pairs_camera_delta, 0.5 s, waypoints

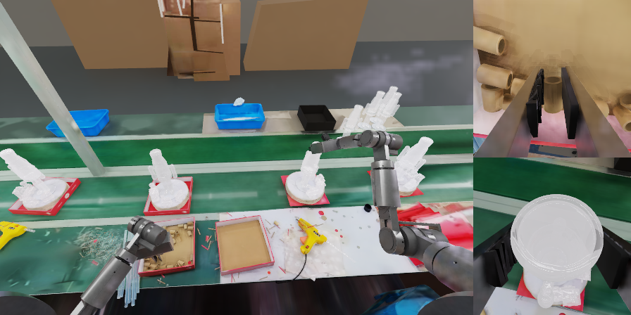R 379 -46 975, -20 5 98, 96 -19 21, 50. L -343 445 899, -1 73 68, 96 -18 20, 13. Base. Camera 975, 0 -73 -68

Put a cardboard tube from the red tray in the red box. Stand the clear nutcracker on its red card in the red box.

R: position x=-60 y=+1 z=-74 rotation rx=+0.5 ry=-0.1 rz=-0.8 grip=-42 | L: position x=+13 y=-42 z=-44 rotation rx=+3.2 ry=+2.4 rz=+1.1 grip=-2 | base forward=+0 left=+0 turn_left=+0.0
